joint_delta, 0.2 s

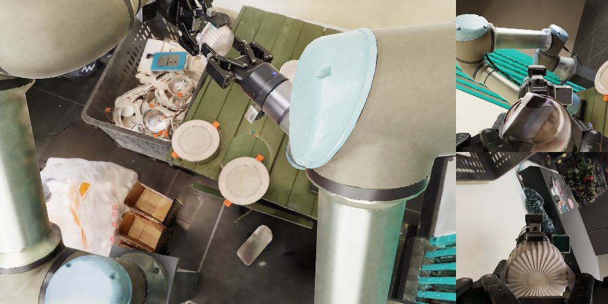R joints 103 -49 123 -258 -51 26, 505 152 232, 62 79 4, -73 56 40, 71. L joints 87 -46 68 -25 -145 65, 507 155 233, -62 -79 -4, -28 27 -92, 75. Camera 77 3 765, 34 15 -93, 18 -98 -9

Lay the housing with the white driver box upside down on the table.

R498499503499501500460 L507510483511507501513
